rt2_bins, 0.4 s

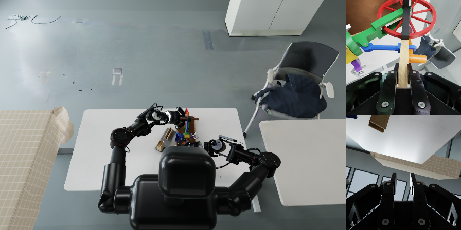R 294 -4 221, 8 87 -49, -97 -6 -25, 28. L 512 -85 225, 32 -72 -61, 88 -1 47, 17. Camera -134 13 1267, 54 -1 -84, 1 -100 2

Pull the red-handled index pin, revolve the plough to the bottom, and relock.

0 119 119 105 68 80 199 180 128 128 128 128 128 128 255
